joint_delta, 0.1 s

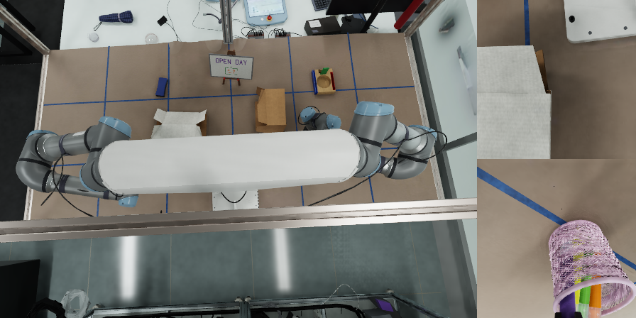R joints 27 -97 126 -125 118 14, 173 -542 124, -46 -51 -73, 63 -76 15, 15. L joints 11 -70 -136 -117 -69 0, 123 306 128, 18 -16 -97, -98 8 -20, 40. Camera -189 -24 1645, 22 0 -98, -6 -100 -1

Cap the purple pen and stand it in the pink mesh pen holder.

R495494503509496512485 L500500500500500500499
